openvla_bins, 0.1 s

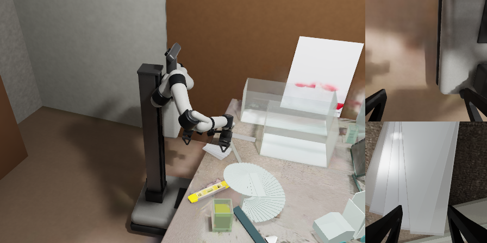R 244 157 1943, -6 86 50, 25 -48 84, 53. L 43 141 2499, 1 83 56, -20 55 -81, 89. Base. Camera 1249, 0 -83 -56

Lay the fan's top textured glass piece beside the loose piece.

128 129 127 128 128 128 118 128 128 128 128 128 128 254 128 128 128
